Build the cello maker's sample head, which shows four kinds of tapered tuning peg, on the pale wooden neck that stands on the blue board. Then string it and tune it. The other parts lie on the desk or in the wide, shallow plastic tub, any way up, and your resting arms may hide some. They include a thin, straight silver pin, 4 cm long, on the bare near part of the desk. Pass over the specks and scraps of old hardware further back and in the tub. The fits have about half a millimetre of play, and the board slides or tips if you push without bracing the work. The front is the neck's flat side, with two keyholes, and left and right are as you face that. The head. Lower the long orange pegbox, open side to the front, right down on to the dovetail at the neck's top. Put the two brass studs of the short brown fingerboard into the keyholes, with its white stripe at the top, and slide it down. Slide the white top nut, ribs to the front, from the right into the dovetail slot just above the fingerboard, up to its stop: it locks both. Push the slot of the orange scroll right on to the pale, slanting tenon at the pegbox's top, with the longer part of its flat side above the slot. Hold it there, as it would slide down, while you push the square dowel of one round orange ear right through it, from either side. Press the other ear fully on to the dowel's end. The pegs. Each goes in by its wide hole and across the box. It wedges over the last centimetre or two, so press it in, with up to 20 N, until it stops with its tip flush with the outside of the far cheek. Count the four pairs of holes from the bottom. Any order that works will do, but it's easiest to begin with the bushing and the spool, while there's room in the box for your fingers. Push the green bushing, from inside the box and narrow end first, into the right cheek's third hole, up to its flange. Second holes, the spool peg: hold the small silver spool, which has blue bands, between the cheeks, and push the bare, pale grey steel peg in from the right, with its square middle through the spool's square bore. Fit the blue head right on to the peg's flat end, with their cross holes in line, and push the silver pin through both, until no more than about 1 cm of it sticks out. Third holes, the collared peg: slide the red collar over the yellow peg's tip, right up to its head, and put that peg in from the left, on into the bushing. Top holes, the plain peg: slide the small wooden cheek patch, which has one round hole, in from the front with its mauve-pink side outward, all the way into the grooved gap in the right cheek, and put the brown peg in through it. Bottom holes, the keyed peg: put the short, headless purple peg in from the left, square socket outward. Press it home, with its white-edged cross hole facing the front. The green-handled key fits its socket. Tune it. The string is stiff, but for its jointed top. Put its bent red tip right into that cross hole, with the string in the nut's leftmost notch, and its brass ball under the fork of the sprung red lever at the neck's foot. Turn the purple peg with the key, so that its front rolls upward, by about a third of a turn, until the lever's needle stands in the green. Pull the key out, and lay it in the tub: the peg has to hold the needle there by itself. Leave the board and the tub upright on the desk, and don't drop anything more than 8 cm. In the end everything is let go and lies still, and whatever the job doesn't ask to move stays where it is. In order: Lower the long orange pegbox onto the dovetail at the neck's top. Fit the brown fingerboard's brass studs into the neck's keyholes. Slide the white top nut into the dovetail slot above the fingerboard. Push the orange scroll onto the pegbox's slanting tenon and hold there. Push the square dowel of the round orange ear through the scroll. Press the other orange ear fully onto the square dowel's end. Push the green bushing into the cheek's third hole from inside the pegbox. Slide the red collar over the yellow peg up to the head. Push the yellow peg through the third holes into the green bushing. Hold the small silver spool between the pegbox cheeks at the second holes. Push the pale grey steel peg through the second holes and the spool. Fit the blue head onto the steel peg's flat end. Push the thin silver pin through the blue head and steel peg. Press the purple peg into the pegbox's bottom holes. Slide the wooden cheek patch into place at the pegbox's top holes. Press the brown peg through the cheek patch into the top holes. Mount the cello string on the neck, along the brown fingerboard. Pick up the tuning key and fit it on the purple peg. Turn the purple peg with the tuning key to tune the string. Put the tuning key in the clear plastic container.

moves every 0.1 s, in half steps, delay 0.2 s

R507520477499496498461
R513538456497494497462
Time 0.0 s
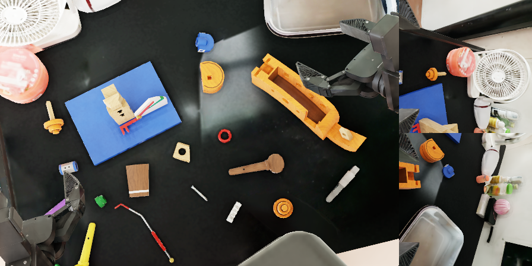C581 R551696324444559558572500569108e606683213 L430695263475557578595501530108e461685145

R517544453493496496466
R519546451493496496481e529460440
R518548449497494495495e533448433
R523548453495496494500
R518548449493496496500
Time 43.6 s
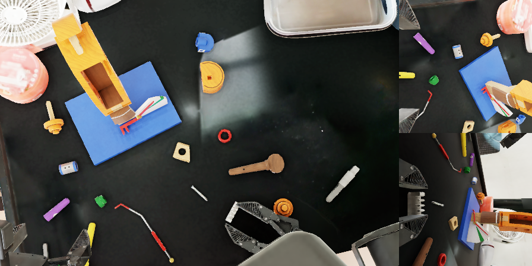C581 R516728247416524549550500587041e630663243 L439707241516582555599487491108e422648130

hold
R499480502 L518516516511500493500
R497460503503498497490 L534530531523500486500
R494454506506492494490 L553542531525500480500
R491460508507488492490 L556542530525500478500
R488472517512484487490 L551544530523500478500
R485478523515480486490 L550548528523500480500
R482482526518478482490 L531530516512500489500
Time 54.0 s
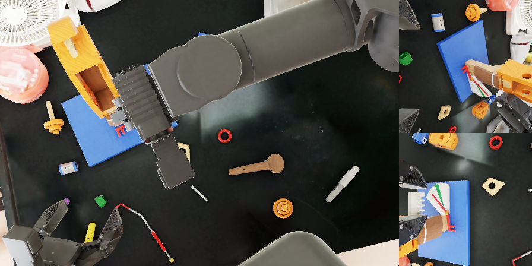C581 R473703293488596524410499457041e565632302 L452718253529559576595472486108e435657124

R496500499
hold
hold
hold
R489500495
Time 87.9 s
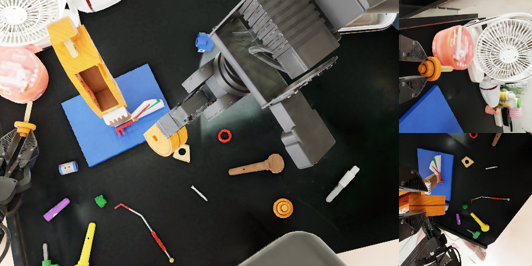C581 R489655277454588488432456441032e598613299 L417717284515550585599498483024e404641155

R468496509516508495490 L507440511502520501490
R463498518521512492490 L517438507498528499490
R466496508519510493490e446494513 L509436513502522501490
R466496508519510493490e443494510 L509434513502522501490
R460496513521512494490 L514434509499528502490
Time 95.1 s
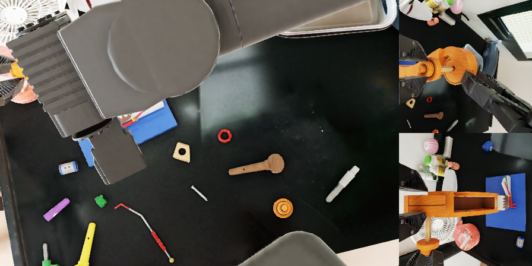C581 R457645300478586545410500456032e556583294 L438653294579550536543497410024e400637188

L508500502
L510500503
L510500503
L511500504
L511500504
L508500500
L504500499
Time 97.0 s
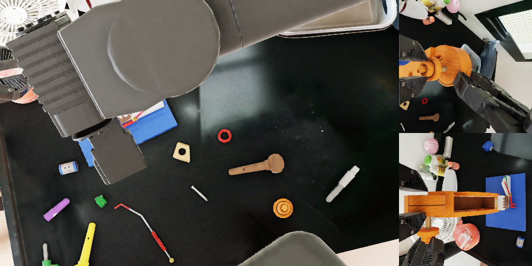C581 R457645300478586545410500456032e556583294 L442653296579549537544498410024e401638189

L502500499500500500514
L502500499500500500505
hold
L496502501
L496502501
hold
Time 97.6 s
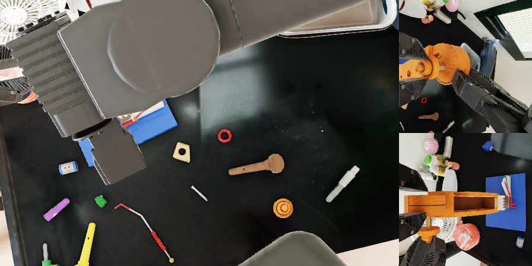C581 R457645300478586545410500456032e556583294 L443653295579549537543498410029e401638189

L506502506
L516500509
L522500511
L526498512
L517498507
L515498505
L515498505
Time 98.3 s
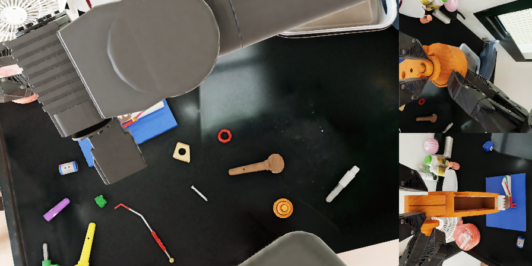C581 R457645300478586545410500456032e556583294 L447653298579549537544497410029e401638191

L513498504
L511498504
L515498505
L513498504
L508498502
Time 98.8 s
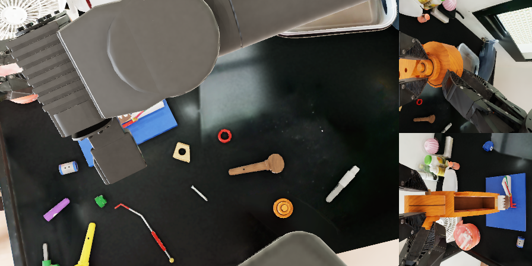C581 R457645300478586545410500456032e556583294 L449653299579549537544497410029e401639192

L508498502
L504498501
L500498500
hold
hold
hold
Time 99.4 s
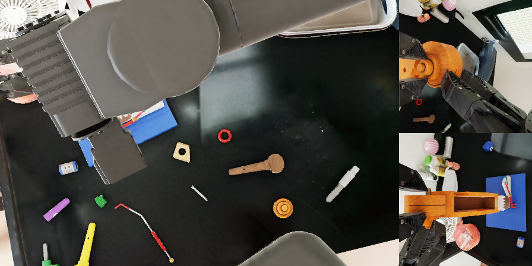C581 R457645300478586545410500456032e556583294 L449653299579549537544497410029e401639192

hold
R500502500501500498514
R500502500501500498512
R502500501501500498511
R505508497
R504508499
R504506499
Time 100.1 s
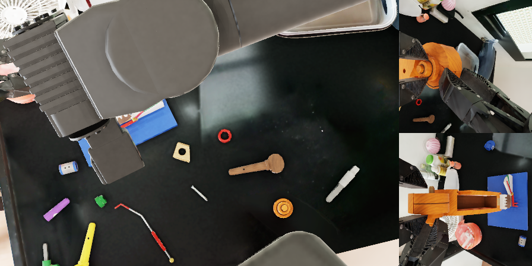C581 R456644300477586546410499456042e556583293 L449653299579549537544498410029e401639192

R502504499
R507484490
R511464478
R517462472
R525476472498498501500
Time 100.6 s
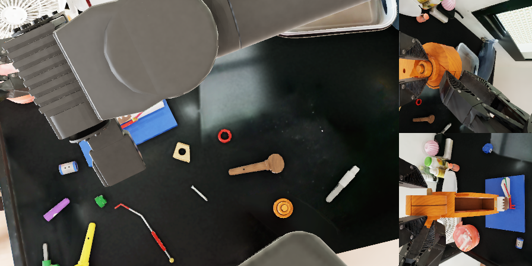C581 R458643299479587545410501456042e556582293 L449653299579549537544498410029e401639192

R541506469494496498500
R550524467493496496500
R554540468494494494500
R552546472492494493500
R550550473491496495500
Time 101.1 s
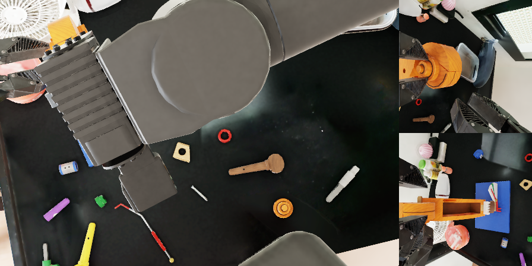C581 R468643290479589541412501453042e563581294 L449653299579549537544498410029e401639192

R549550475491496495500
R550552473493494496500
R549550475493494496500
R550550473492494493500
R550550473492496493500
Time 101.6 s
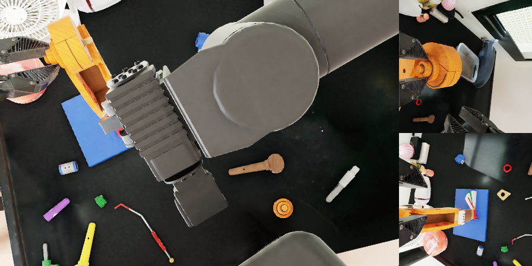C581 R480656284481592534414502449043e572586297 L449653299579549537544498410029e401639192

R550552473493496496500
R550552473493494496500
R552552472492494493500
R550550473492496493500
R551550472491496495500
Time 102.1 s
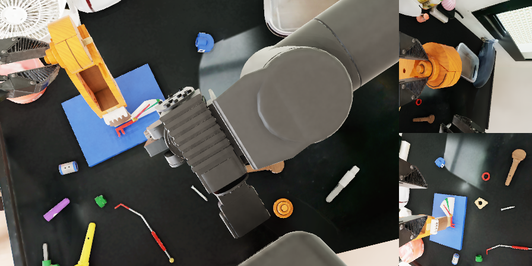C581 R492668277485595527416502445043e579591299 L449653299579549537544498410029e401639192

R552550472491494495500
R552550472491494495500
R551550472492494493500
R551552472492496493500e530542505
R551550472491496495500e532544504
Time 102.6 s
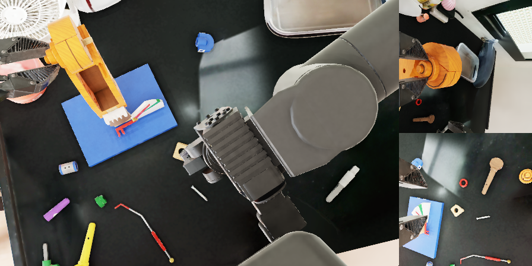C581 R503679271487597521419502441043e586597300 L449653299579549537544498410029e401639192

R554552468491494495500
R554552468492494493500
R554550468492496493500
R551550470492496493500
R552552468489494495500
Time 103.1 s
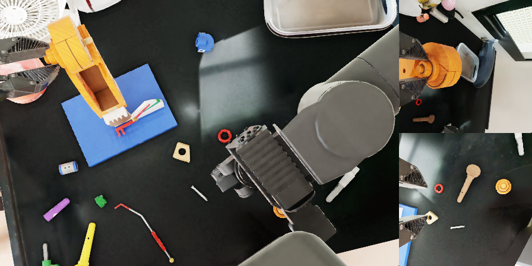C581 R516692264491599514422502437043e595606299 L449653299579549537544498410029e401639192

R552550468489494495500e538544491
R554550468492496493500e539546489
R554550468492496493500
R549546469490496493500
R532530478493498496500
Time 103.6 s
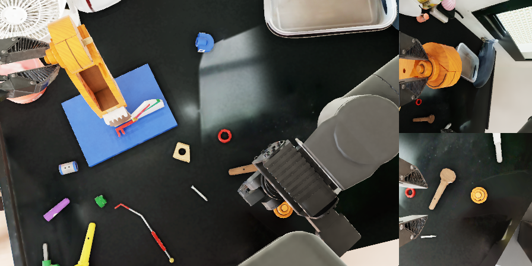C581 R527704259495600508425501434043e601614298 L449653299579549537544498410029e401639192

R526524485495498496500
R526524485
R525524487496498499500e522520488
R521518486494498498500
R516514488
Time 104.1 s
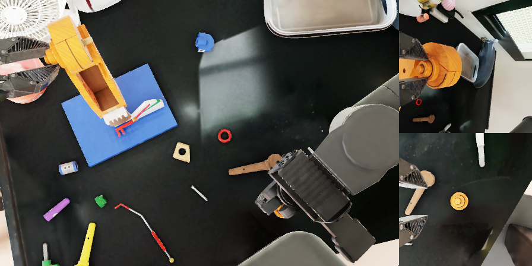C581 R535712254498600503427501431043e606619295 L449653299579549537544498410029e401639192

R512512495
R511510493499500498500
R511510493
R510510495498498499500
R510510495
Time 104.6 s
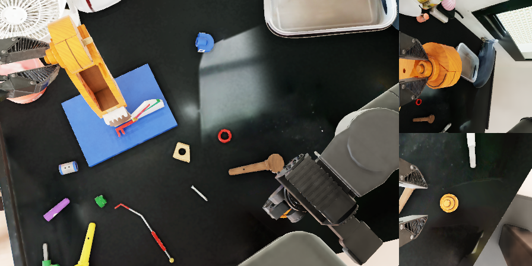C581 R538714252499600501428500431043e609621294 L449653299579549537544498410029e401639192

R507508496
R505504497
hold
hold
hold
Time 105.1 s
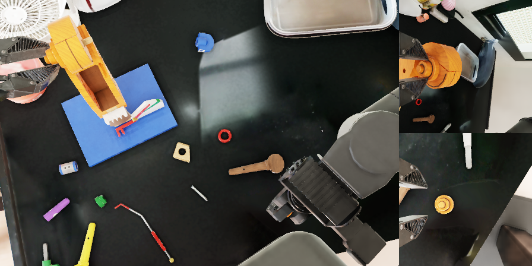C581 R540716251499600501428500431043e610622293 L449653299579549537544498410029e401639192

hold
R507522492498502499500
R511540485498504499500
R513534485
R510530488
R506530494499502498500
R506526494
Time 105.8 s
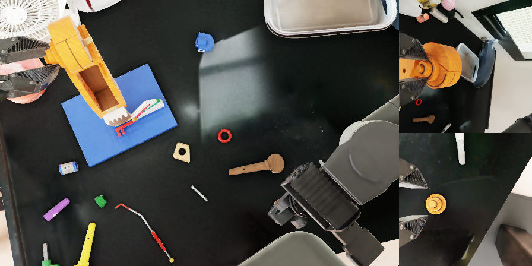C581 R541722249499600500427499432043e610625293 L449653299579549537544498410029e401639192

R503520497e501518496
R500520500e504516495
R500518500
R500510500
R500508500
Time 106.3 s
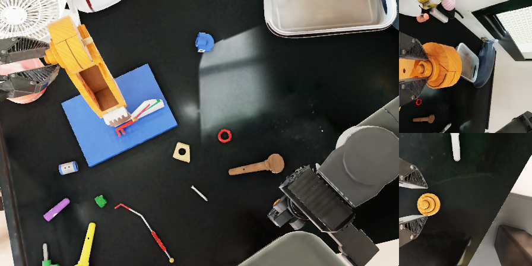C581 R542727248500600499426500432043e609629293 L449653299579549537544498410029e401639192

R499512502
R500514500
R500514500
R500510500
R499506502500500500460
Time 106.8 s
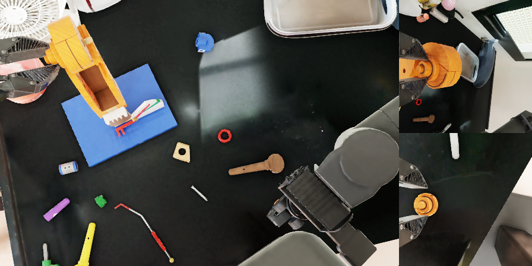C581 R542730248500600499426500432043e609630293 L449653299579549537544498410029e401639192

R499502502500500500460
R499502502500500500466
R500500500500500500477
R500500500500500500477
R500500500500500500477
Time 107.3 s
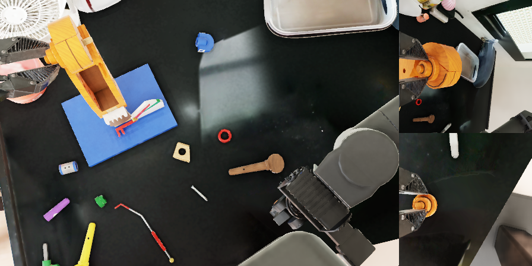C581 R542731248500600499426500432024e609630293 L449653299579549537544498410029e401639192

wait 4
R497478503499500502490
R494454506499500504490
R482440519498498512490
R472438529499498518490
R461438545498498527490
R455438551496496532490
R451440564496496534490
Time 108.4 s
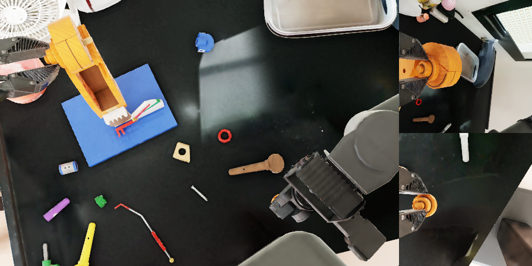C581 R539719251491600495428490431024e616624289 L449653299579549537544498410029e401639192

R449440570495496536490
R448438574497498537490
R448438574497498537490
R447438570495496536490
R449440570495496536490
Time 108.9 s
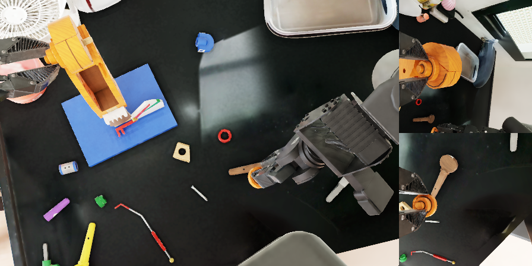C581 R525703265458590486441461429024e628618279 L449653299579549537544498410029e401639192

R452440569495496536490
R452442567496496534490
R453442565496496534490
R452440563493494536490
R449440564493496536490
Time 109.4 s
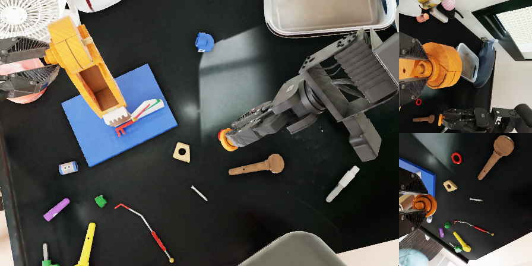C581 R512688280432570477462440430024e628617279 L449653299579549537544498410029e401639192

R449442564495496536490e478510523
R452444561493494536490e475514526
R451446558491494535490
R450448560491496535490
R450446560493496536490
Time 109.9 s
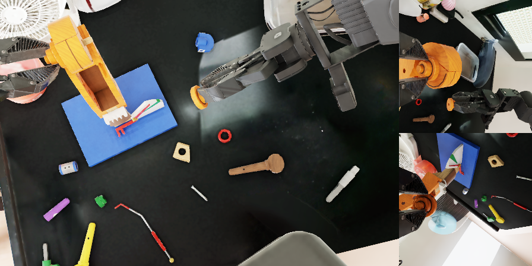C581 R500673294416545470486427433024e623618283 L449653299579549537544498410029e401639192

R450446560494494534490
R451446558494494534490
R450450554494496532490
R451456546493496529490
R448462532494496525490
